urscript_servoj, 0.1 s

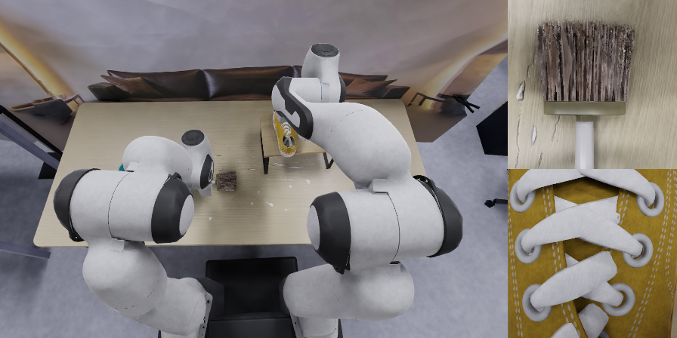R joints 2 0 -2 -123 3 122 26, 537 -211 304, -1 4 -100, 31 -95 -4, 69. L joints -20 12 9 -148 -7 159 126, 434 144 90, -1 0 -100, -100 -6 1, 45. Camera -14 -26 1065, 44 -1 -90, -4 -100 -1
servoj([0.0433, 0.0026, -0.0332, -2.1397, 0.0472, 2.1343, 0.4546]) # right
rq_move(29) # right
servoj([-0.3526, 0.2034, 0.1592, -2.5855, -0.1163, 2.7742, 2.2058]) # left
rq_move(108) # left

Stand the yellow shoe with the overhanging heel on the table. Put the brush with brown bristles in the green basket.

servoj([0.0433, 0.0016, -0.0332, -2.1413, 0.0468, 2.1364, 0.4566]) # right
rq_move(163) # right
servoj([-0.3519, 0.2838, 0.1532, -2.5628, -0.1163, 2.8369, 2.2104]) # left
rq_move(107) # left
